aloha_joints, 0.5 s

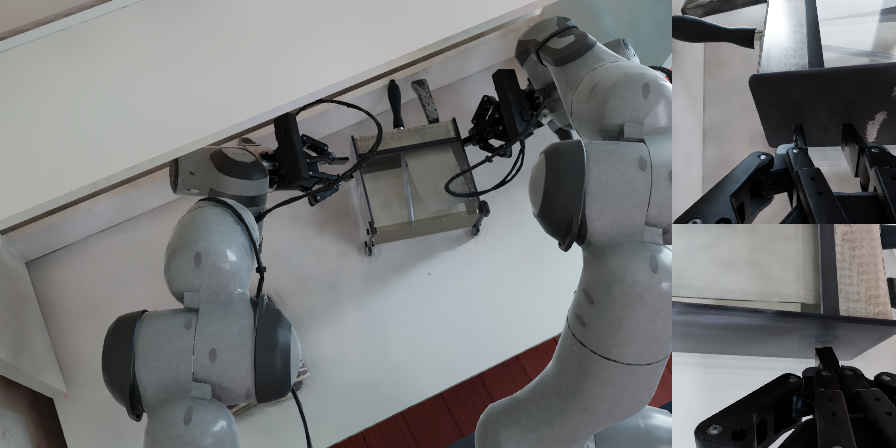R joints -28 33 -7 -110 52 119 30, 551 -463 75, 26 60 -76, 96 -23 15, 0. L joints -26 53 1 -84 -82 122 -38, 605 -226 66, -12 -86 -49, -96 22 -16, 31. Camera 53 59 1256, 35 -17 -92, -44 -90 0
[-0.462, 0.933, 0.024, -1.466, -1.424, 2.131, -0.671, 0.35, -0.493, 0.573, -0.120, -1.918, 0.916, 2.085, 0.528, 0.00]

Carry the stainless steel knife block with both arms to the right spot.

[-0.477, 0.940, 0.020, -1.452, -1.427, 2.145, -0.681, 0.36, -0.483, 0.569, -0.115, -1.932, 0.925, 2.101, 0.527, 0.00]
